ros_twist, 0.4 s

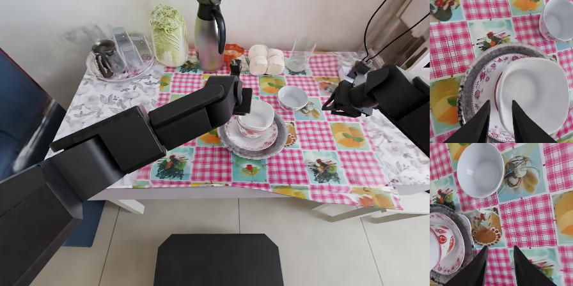R 593 -326 145, 35 21 -91, -22 -93 -30, 30. L 604 -52 136, 40 -32 -86, -26 -94 23, 25. Base. Camera 218 25 591, 50 -1 -87, 0 -100 1

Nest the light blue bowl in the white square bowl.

right_twist: {linear: {x: 0.133, y: -0.023, z: -0.055}, angular: {x: 0.14, y: -0.04, z: -0.35}}
right_gripper: {position: 0.031}
left_twist: {linear: {x: -0.003, y: 0.126, z: 0.051}, angular: {x: 0.01, y: -0.06, z: 0.02}}
left_gripper: {position: 0.031}
cmd_vel: {linear: {x: 0.000, y: 0.000}, angular: {z: 0.000}}
